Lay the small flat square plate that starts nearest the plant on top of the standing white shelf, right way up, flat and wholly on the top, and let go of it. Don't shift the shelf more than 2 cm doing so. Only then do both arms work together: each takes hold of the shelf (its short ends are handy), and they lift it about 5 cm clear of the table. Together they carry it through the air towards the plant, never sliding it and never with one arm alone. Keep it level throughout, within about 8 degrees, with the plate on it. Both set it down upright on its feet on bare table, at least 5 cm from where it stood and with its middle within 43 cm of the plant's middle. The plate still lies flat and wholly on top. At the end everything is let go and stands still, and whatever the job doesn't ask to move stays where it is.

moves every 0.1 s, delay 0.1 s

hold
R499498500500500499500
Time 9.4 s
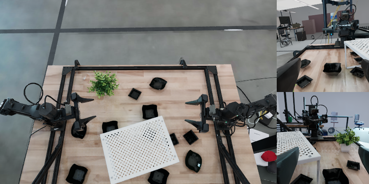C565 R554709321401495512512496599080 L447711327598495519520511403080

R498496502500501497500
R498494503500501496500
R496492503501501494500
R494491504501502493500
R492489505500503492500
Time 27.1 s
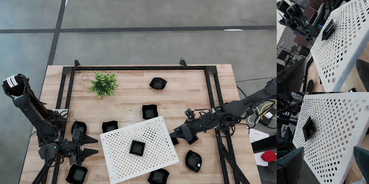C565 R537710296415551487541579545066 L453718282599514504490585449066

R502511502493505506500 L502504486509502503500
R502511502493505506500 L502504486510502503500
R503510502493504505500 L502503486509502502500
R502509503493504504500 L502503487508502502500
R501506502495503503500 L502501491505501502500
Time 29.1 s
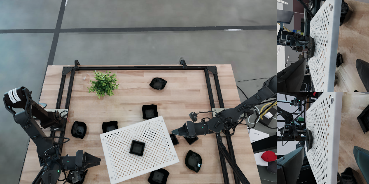C565 R540723299404529494528595513066 L455724267597524504476596487066

R500503501498501501500 L501499496502500500500
R501503501498501502500 L501500495503500501500
R501504501498502502500 L501500494503501501500
R501504500498502501500 L501500495503501501500
R501504501498501501500 L501499495
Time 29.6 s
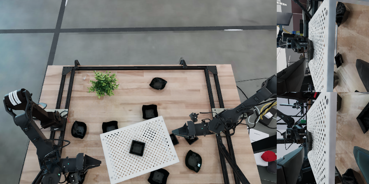C565 R540724299404526495526596510066 L455725266597526505475596492066

R500502501 L501499496
L501499498
hold
L501498499
L501498499
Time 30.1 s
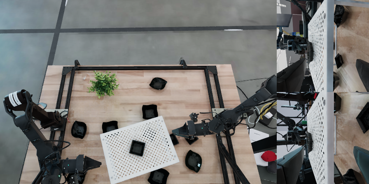C565 R540725300403525495525597508066 L455725265596526505474596493066

hold
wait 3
R496502499500501500477 L504501500501500500478
R492503499500501500477 L507502500501500500478
R493501500499500500487 L507501500500500500487
R494501500 L507501500
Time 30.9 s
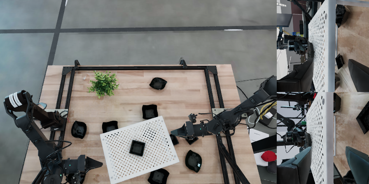C565 R538726300403525496525597507044 L457725264596526505475596493045

R493502499 L507502501
R493502499 L507502500
R495501500 L504501500
R496502499 L504501500
R495502500 L505502500
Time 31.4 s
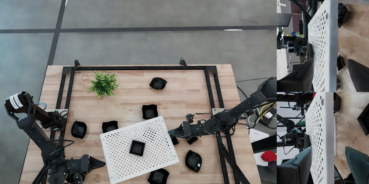C565 R535727299403526496526596507044 L460726265596526505474596493044

R495501500 L506502500
R495501499 L505501500
R496501499 L504501500
R496500499 L503501500
R496501500 L504501500
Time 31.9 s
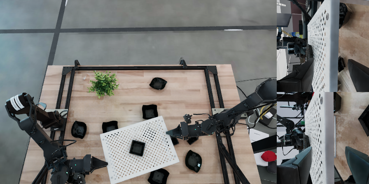C565 R533728299403526496526596507044 L462727265596526505474596493044

R496502500 L504501500
R496501500 L504501500
R495501500 L504502501
R497500500 L503501500
R497500499 L503501500
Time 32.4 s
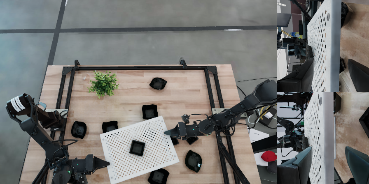C565 R531728299403526496526596507044 L464727265596526505474596493044

R496500499 L504501500
R495501499 L505502500
R497501500 L503501500
R499500500500500501460 L501501501500500500460
R500500500500500501460 L500500500500500500460
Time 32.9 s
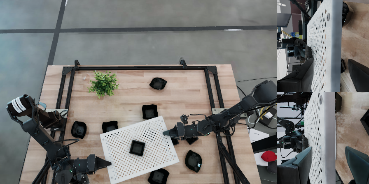C565 R529729299403526496525596507037 L466728265596526505474596493038

R500500500500500500469 L500500500500500500469
R500502501501500499484 L500500500500500500485
R501502500501500499484 L500500500500500500485
R501501500500500500483 L500500500500500500485
R501502501
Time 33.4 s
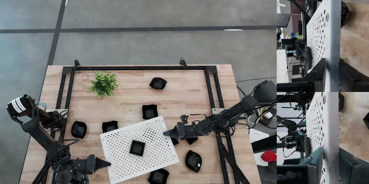C565 R529728299403524496524597506017 L466728265596526505474596493016

hold
hold
hold
R500494500 L500493500
R500486500 L500486500
R500475500 L500476500
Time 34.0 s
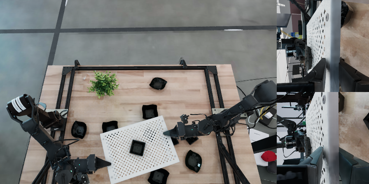C565 R529727299403525496524597506017 L466727265596527505474596494016

R500469500 L500468500
R501470504 L501470504
R502475507 L502475506
R503485510 L504485509
R504491512 L505492510
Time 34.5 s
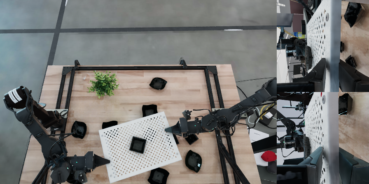C565 R530715301403525496525597507017 L467715267596527506473596494016

R505497513 L506497513
R505497513 L505497512
R505497513 L505497512
R505498513 L506498512
R505498513 L506498513500500499490
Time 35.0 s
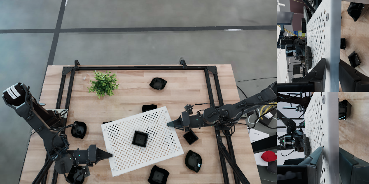C565 R533715307403525495525597506017 L469714273596527505473596494015

R505498513 L505498513
R505497514 L505497512
R505498514 L505498512
R505498513501500500490 L506498512
R505498513 L505498512
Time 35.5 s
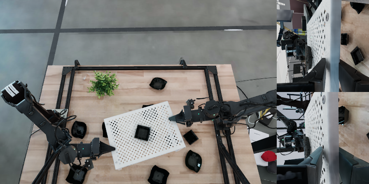C565 R536715314403525495525597506017 L472714280596527506473596494015

R505497513 L505497512
R505498513 L506497512
R505497513 L506498512
R505497514 L506498512
R505498514 L505498512
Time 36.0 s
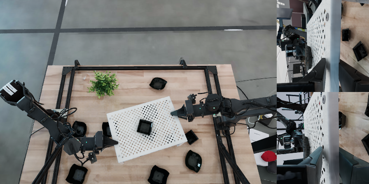C565 R538715320404526495526596507017 L475714287596527506473596494015

R505498514 L505498512
R505498513 L505498513500500499490
R505497513 L505498513
R505497514 L506497512
R505498514 L506498512
